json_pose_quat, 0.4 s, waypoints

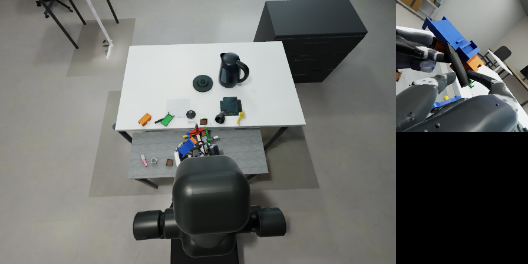R 358 26 156, 45 89 -8, 69 -29 66, 14, tips -2 102 165, -2 141 180, -10 98 117, -31 99 119, -48 100 120. L 366 85 152, 58 -70 42, 67 70 24, 40, tips -7 108 159, -6 171 168, 8 110 110, 33 113 109, 41 114 111. Camera 40 24 1092, 40 1 -92, -2 -100 -2
{"right": {"position": [0.358, 0.026, 0.156], "rotation": [0.125, -0.448, -0.582, -0.667], "gripper": 0.014, "thumb": [-0.002, 0.102, 0.165], "index": [-0.002, 0.141, 0.180], "middle": [-0.010, 0.098, 0.117], "ring": [-0.031, 0.099, 0.119], "little": [-0.048, 0.100, 0.120]}, "left": {"position": [0.366, 0.085, 0.152], "rotation": [0.804, 0.294, 0.452, -0.251], "gripper": 0.040, "thumb": [-0.007, 0.108, 0.159], "index": [-0.006, 0.171, 0.168], "middle": [0.008, 0.110, 0.110], "ring": [0.033, 0.113, 0.109], "little": [0.041, 0.114, 0.111]}}

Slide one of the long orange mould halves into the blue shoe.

{"right": {"position": [0.359, 0.026, 0.156], "rotation": [0.121, -0.451, -0.582, -0.666], "gripper": 0.000}, "left": {"position": [0.357, 0.096, 0.152], "rotation": [0.804, 0.292, 0.454, -0.250], "gripper": 0.000}}
